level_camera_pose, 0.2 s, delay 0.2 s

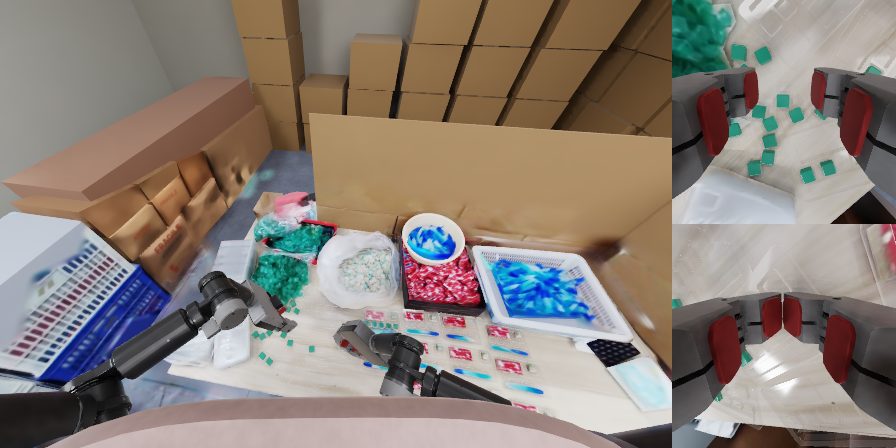R 24 925 266, -34 90 27, 70 44 -56, 11. L -177 869 331, 24 95 18, 58 1 -82, 60. Base. Camera 943, 0 73 68, 100 -1 0
R506731316466590527570544444011 L456717333524595518558501418060 B500500500

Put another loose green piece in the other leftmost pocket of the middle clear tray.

R506732316466590527570544444011 L456722333524595518558501419040
